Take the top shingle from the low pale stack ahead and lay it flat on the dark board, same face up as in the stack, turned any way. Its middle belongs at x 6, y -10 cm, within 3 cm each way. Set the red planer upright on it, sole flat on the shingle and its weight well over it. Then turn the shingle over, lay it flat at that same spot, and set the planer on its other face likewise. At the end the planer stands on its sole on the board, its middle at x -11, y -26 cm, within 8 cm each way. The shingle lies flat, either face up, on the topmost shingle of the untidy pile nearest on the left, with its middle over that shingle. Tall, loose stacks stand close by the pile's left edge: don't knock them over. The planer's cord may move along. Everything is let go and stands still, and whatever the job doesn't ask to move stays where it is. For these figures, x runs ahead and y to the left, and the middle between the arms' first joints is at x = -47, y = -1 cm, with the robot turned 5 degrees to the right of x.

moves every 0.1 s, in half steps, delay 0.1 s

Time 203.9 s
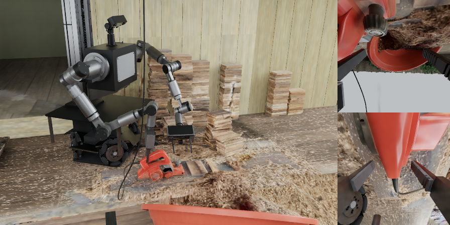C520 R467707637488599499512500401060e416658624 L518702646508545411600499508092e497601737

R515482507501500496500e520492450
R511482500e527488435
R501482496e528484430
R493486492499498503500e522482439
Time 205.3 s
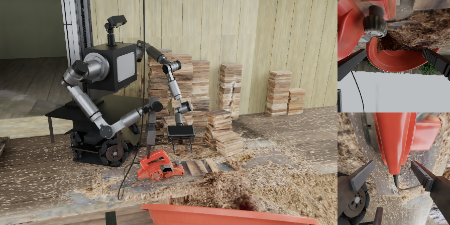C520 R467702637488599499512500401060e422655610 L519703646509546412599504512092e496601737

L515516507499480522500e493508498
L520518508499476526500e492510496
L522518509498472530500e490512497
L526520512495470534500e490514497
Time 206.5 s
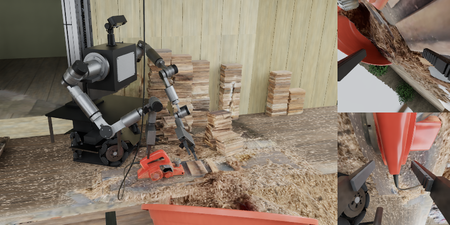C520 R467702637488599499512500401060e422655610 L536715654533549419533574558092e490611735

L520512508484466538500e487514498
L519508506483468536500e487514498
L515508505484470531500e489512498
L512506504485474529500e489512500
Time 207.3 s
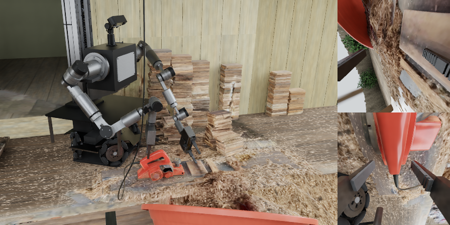C520 R467702637488599499512500401060e422655610 L541717655542547423482588544092e486615735

L503502503496494508500e497502499
Le500500500
hold
hold
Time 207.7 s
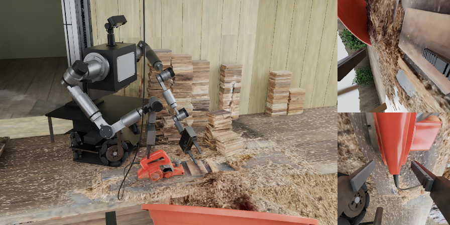C520 R467702637488599499512500401060e422655610 L542717655543547423477588542092e485616735

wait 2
L497502499
L497504499
L497504499
L498504501500498500500
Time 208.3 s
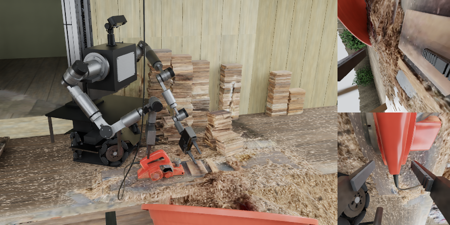C520 R467702637488599499512500401060e422655610 L542718655543548423478588542092e485616735

L498504501
L497504499
L498506501
L498506501
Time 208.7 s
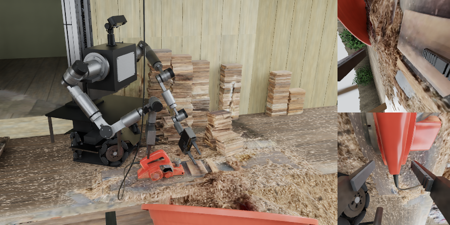C520 R467702637488599499512500401060e422655610 L541719655543547423477588542092e485617735

L500504500
L500504500e512504509
L500506500e514504510
L503506501
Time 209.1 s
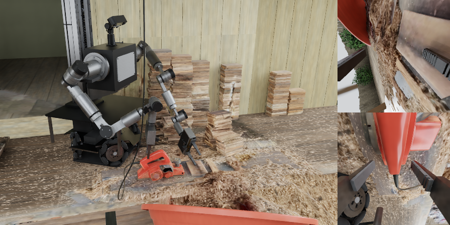C520 R467702637488599499512500401060e422655610 L541720655544547423477588541092e486618736

L501506502
L501504502
L500504500
L500500500
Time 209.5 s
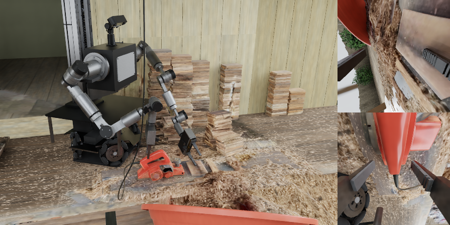C520 R467702637488599499512500401060e422655610 L542720655544547423477588541092e487619737

L500500500
hold
L500498500
hold
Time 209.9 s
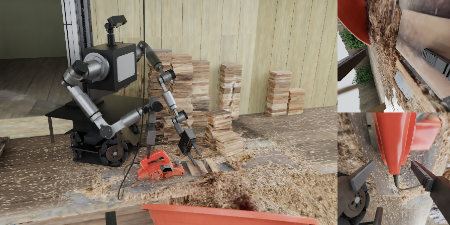C520 R467702637488599499512500401060e422655610 L541720655544547423477588541092e487619737

L500500500
L500502500
L499502503
L498504507
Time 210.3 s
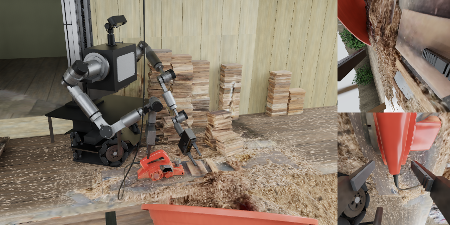C520 R467702637488599499512500401060e422655610 L541720655544547423477588541092e487618737

L498502511
L495502517
L494504524
L495502527
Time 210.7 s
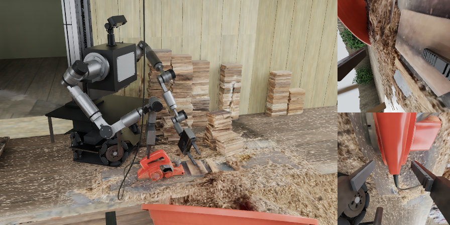C520 R467702637488599499512500401060e422655610 L541720659544546423477589541091e487618737

L497502520
L495502521
L494502525
L495502521e513496506
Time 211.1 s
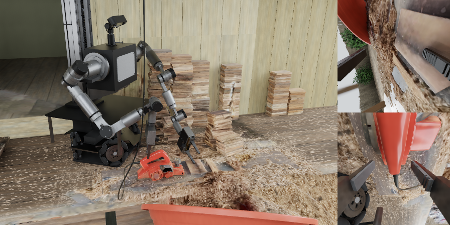C520 R467702637488599499512500401060e422655610 L540720663544546423477589540091e487616736

L496504523e515496507
L496504529
L496502523
L495504521
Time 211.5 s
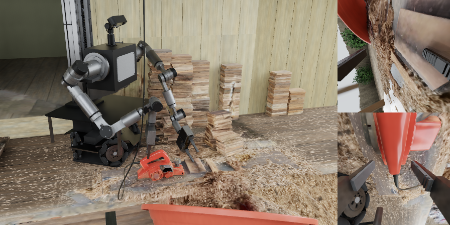C520 R467702637488599499512500401060e422655610 L538720667544546423477589540091e489615737

L494504525
L496504523
L497504520
L495504521
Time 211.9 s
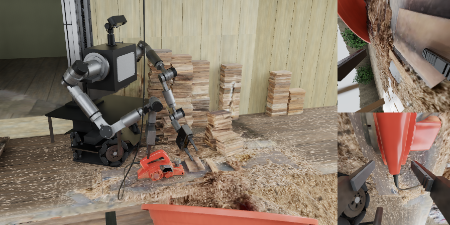C520 R467702637488599499512500401060e422655610 L538720671544546423477589540091e489615737

L495504521
L498502518
L497504514
L497504514
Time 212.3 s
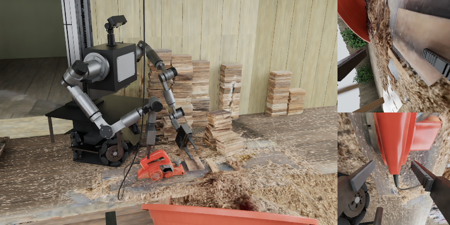C520 R467702637488599499512500401060e422655610 L537720674544546423477589540091e490614737

L497492510e511488502
L498482507e512478498
L500472506
L502466506
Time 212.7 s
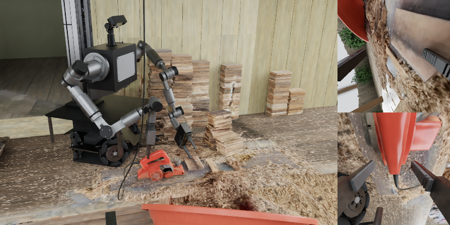C520 R467702637488599499512500401060e422655610 L536718678544548424477588542091e491611736

L501478502
L502492499
hold
hold
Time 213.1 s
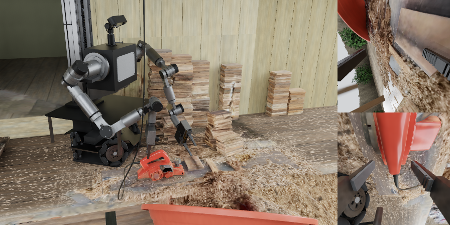C520 R467702637488599499512500401060e422655610 L536716678542547423478588542091e492610737

L495502510497514499500
L490504520495528498500
L494506519497520499500
L492506518497520499500
L488504519496528499500
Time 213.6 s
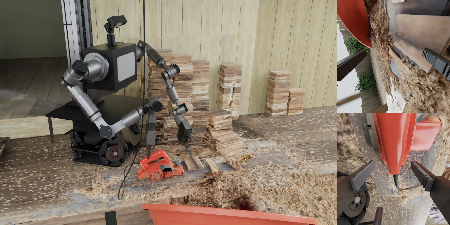C520 R467702637488599499512500401060e422655610 L534716680530544416485590542091e495613740

L493504517497518499500
L493508515497518499500
L492512518497524499500
L496524518499516498500
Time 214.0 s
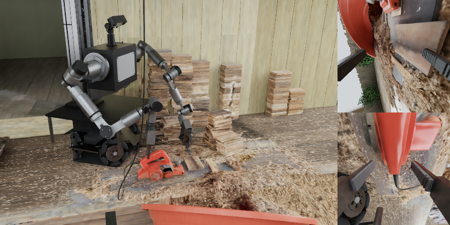C520 R467702637488599499512500401060e422655610 L533718685516543411494590542091e498618746

L496528508
L497528503
L498528501
L500530500
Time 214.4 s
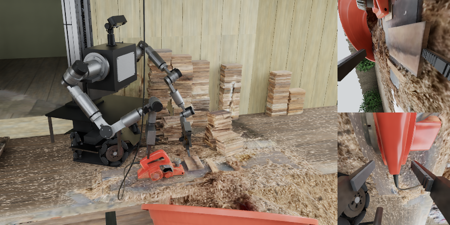C520 R467702637488599499512500401060e422655610 L532724685514542411494591542091e498624751

L499526498
L502514487
L504504477
L503500484
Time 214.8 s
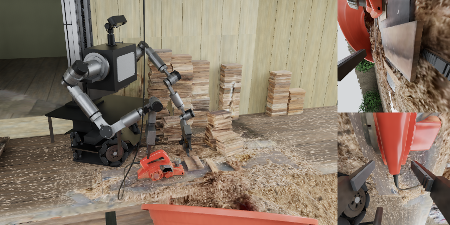C520 R467702637488599499512500401060e422655610 L532727682514543411494590542091e497627753

L503500484
L504500475
L504500482
L501494497501500502485
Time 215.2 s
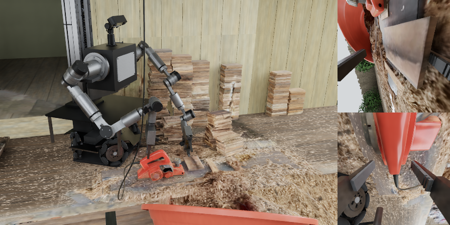C520 R467702637488599499512500401060e422655610 L533727679514543411494590543088e497627752

L499486504501500502485
L499482504500500500476
L501482502500500500481
L500482500500500500474
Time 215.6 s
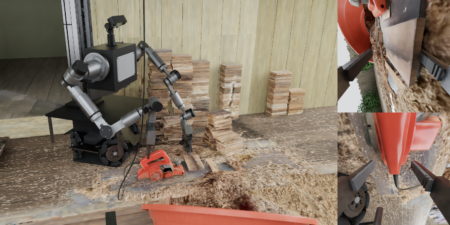C520 R467702637488599499512500401060e422655610 L533725680514544411493590543064e497624750

L499482498500500500481
L501484497501500502474
L503484497501500502480
L502484495500500500473
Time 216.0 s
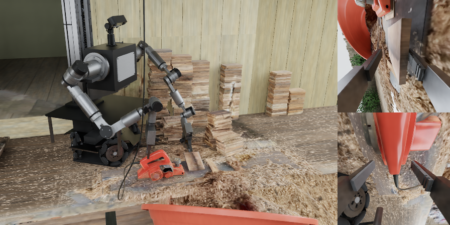C520 R467702637488599499512500401060e422655610 L533721680514544411492590544028e497621748

L500486494500500500480
L501490496500500500477
L501492497500500500484
L501476497500500500488
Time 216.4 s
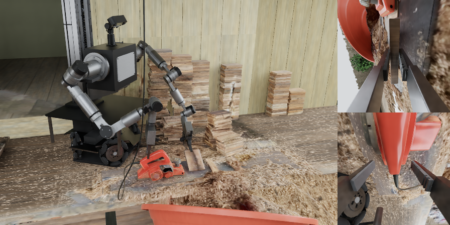C520 R467702637488599499512500401060e422655610 L533719679514544411492590544013e497617745

L501458497500500500488
L505444485500500500488
L508438476
L508436469e481454464
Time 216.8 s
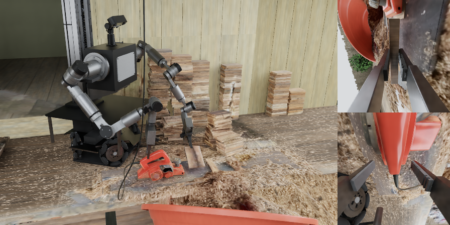C520 R467702637488599499512500401060e422655610 L533710678514546412492589545013e497610741

L508438469e477456466
L504462482
L502486493
hold
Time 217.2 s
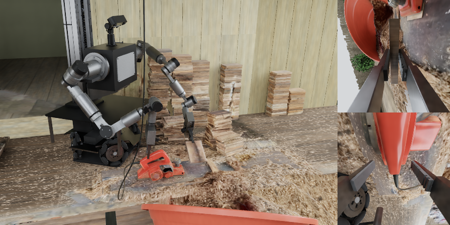C520 R467702637488599499512500401060e422655610 L534702674514545412492589544013e494603736

hold
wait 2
L500500500503512473490
L500500500507524449490
L500500500510536428490
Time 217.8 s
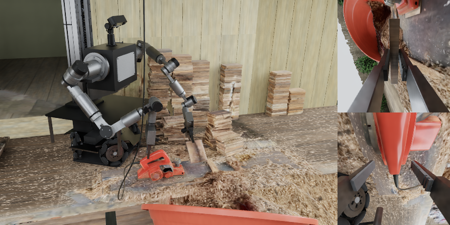C520 R467702637488599499512500401060e422655610 L535702674515545412513588546013e493604735

L500500500515546412490
L497500499515548405490
L497500499515548405490
L497502499515546405490
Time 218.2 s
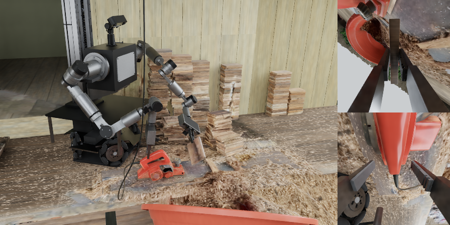C520 R467702637488599499512500401060e422655610 L535701674513544411580548536013e488607733

L499500498513548406490
L497500499513548408490
L497500499515546405490
L497500497515546405490
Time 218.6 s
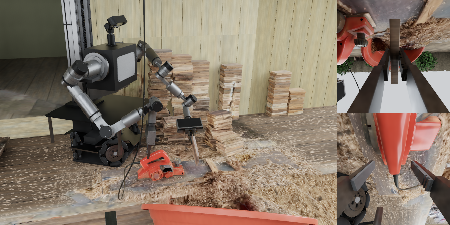C520 R467702637488599499512500401060e422655610 L535701674513544411597477503013e484610732

L497502499515546407490
Re499500498 L498502501509526448490e496504499
L497500499509526448490
Re498500501 L502498499506522457490e503500501
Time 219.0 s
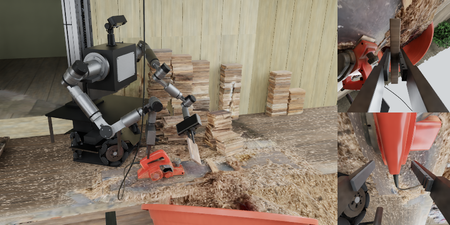C520 R467702637488599499512500401060e422655610 L534702674513545412569432475013e481612731

Re498500501 L499500498500506489490e511494502
L503498501506520457490
Re499500498 L504498501506520457490e500498500
L499500498507520459490
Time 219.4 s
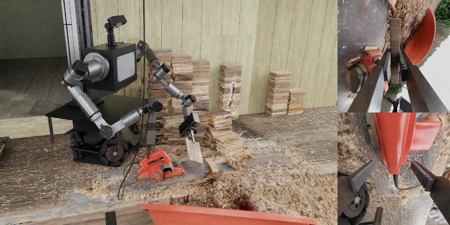C520 R467702637488599499512500401060e422655610 L534701673513545411548419466013e481612731

Re498500501 L502500499504514471490e502498499
L499500498506520464490
L500500500508522457490
L500500500505516466490
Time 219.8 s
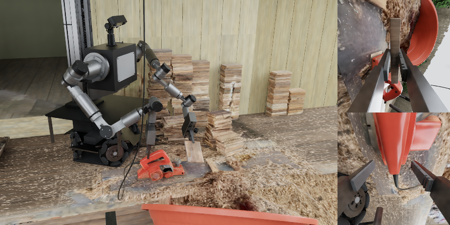C520 R467702637488599498512500401060e422655610 L534701674513546412516411457013e481613731

L501512497502508482490
L504522494
L505526492e521510516
L506526494e523510517
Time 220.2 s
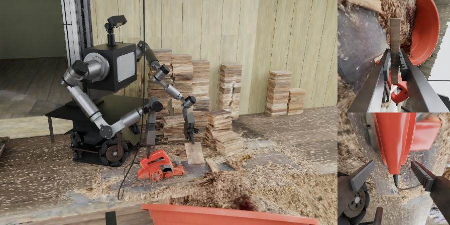C520 R467702637488599498512500401060e422655610 L534705672513545412508411456013e481615732

L506516498
L505518496
L506524494499500498490
L507526495
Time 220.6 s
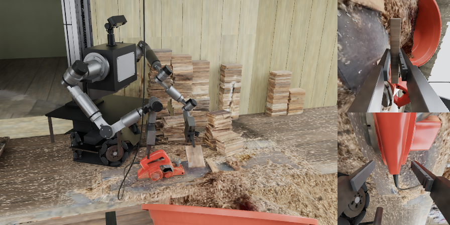C520 R467702637488599498512500401060e422655610 L536710671513545412507411456013e484618735

L507528495
L503518497
L503518497501500497490e516506514
L507522495e520512520
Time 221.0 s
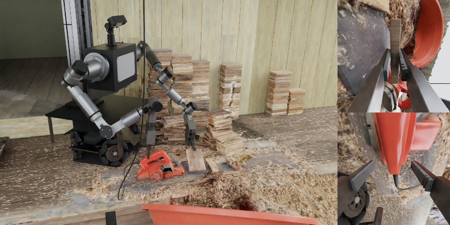C520 R467702637488599498512500401060e422655610 L536715670513545412506411455013e486621739

L509524495
L507528495
L504518499
L503508501502500499514
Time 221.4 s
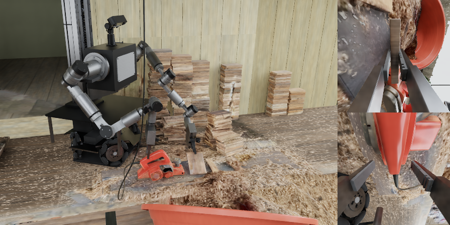C520 R467702637488599498512500401060e422655610 L537718668513544411505410456013e488624742

L501506502
L500506500504500501512
L500504500
L500504500507500502518
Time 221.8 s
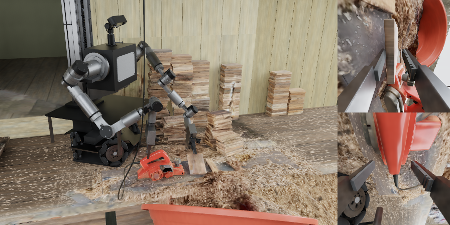C520 R467702637488599498512500401060e422655610 L537720669514547413506412454028e488623742

L500506500510500503517
L501506496509500501524
L501508496507500502516
L501508496507500502524
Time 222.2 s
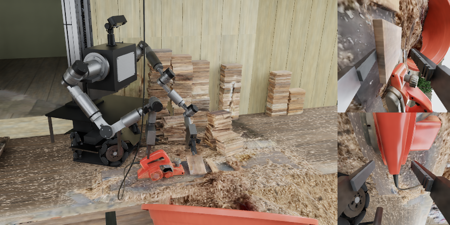C520 R467702637488599498512500401060e422655610 L537721669513552416508415448060e487622740

L502508495509500501516
L501510491509500501524
L501510491509500501516
L499506504505500502508
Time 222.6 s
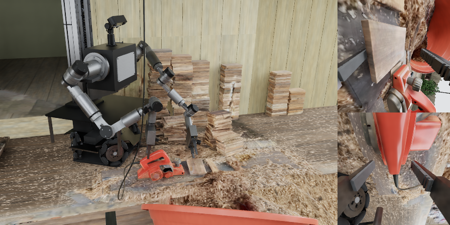C520 R467702637488599498512500401060e422655610 L538723667512558419509418443092e487621739

L498500518e508492499
L497500522
L499500522
L497500522
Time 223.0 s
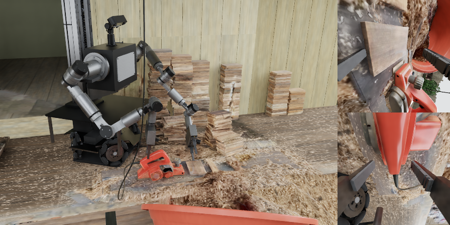C520 R467702637488599498512500401060e422655610 L537724672512558420509419442092e487619739

L497500520
L498486518499500498487
L497474516500500500487
L498466511500500500480
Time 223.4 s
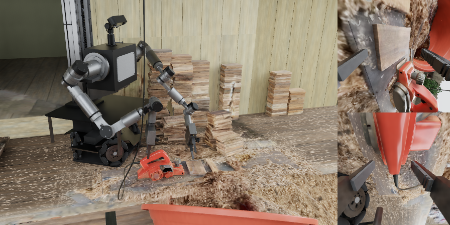C520 R467702637488599498512500401060e422655610 L537721675512558420509419443081e487617737

L500466511500500500485
L497468510500500500479
L498468511500502500484
L499480504500502500491e504480494
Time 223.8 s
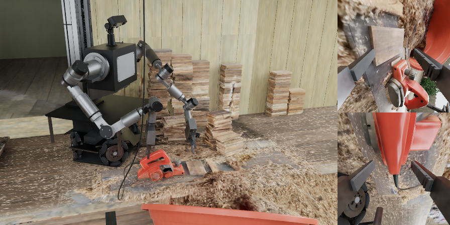C520 R467702637488599498512500401060e422655610 L536714678512558419509419443056e486612734

L501494502
hold
hold
hold
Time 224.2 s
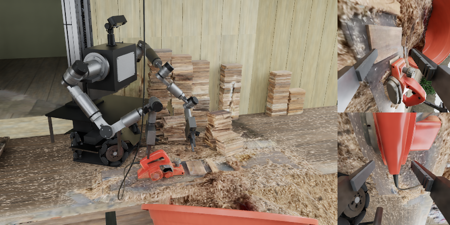C520 R467702637488599498512500401060e422655610 L536713678511558419509418443054e486611733

L499502498499498503500e500500500
L493504492496494508500e497500499
L484506486495488517500e497500497
L477506478493482528500e497498497
L471506472491478535500e497500497
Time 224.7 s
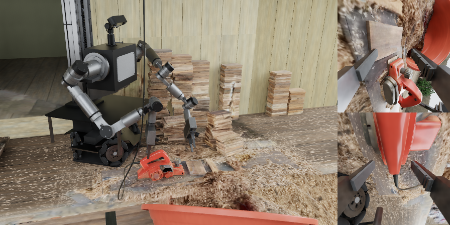C520 R467702637488599498512500401060e422655610 L534714675512557418523419447054e486611733

L467506467491474539500e494500496
L463508462489472545500e495500498
L460506459488470549500e497502499
L459504457487470553500e495500498
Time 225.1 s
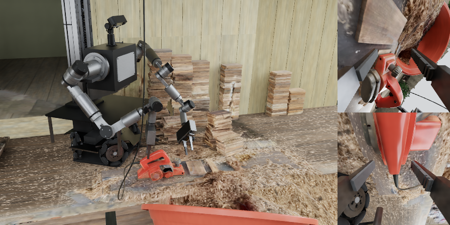C520 R467702637488599498512500401060e422655610 L526715666510553416564432465054e484610732

L460502455487468553500e495502498
L460500455487468553500e494500496
L460496455487470553500e495500498
L463494458487472552500e497500497
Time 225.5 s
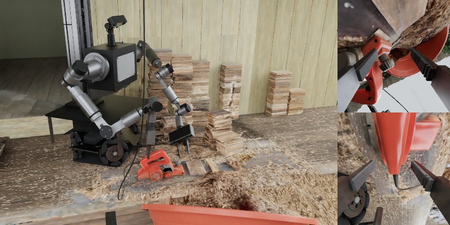C520 R467702637488599498512500401060e422655610 L519715658510550414589457485054e484610732

L467494461488472549500e497500497
L472494463490476544500e497500497
L478494468492480537500e497500497
L480494475494484530500e497500497
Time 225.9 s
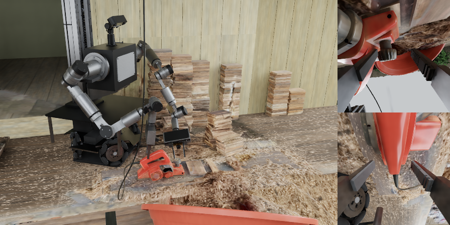C520 R467702637488599498512500401060e422655610 L513713650510546412599488505054e483610731

L485494482496488523500e497500499
L491496488497492514500e500500500
L498500494498496505500e500502500
hold
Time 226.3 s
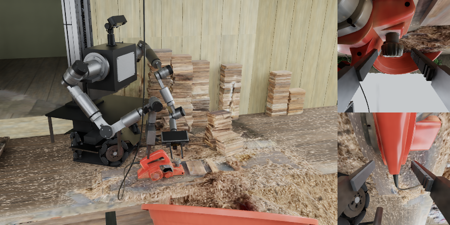C520 R467702637488599498512500401060e422655610 L510713648510545411599499511054e483610731

hold
hold
hold
R499510498500498500500 L501502491
R499522498 L502506482
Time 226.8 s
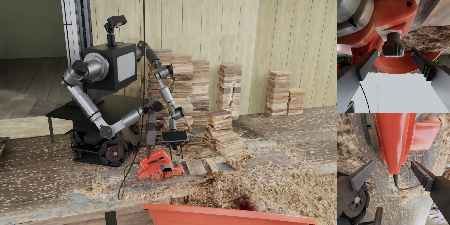C520 R467703637488599498513500401060e421655610 L510713647510545411599499511054e483611731

R499526496502498499500 L501510480501502502500
R497528497 L501512480
R497516499 L500508489
R497514499 L501506491
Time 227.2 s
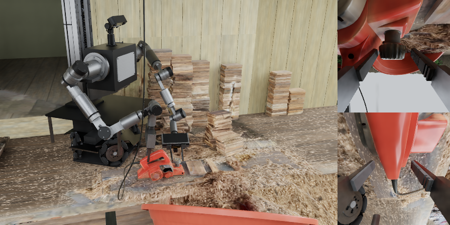C520 R467707636488599499513501401060e419656609 L511714643509545411599500510054e483614733

R497520499 L502506487e512510510
R497518499 L502506489e512510510
R499508498500498500480 L501506496500500500486
R500502500500498500480 L496508499500500500486
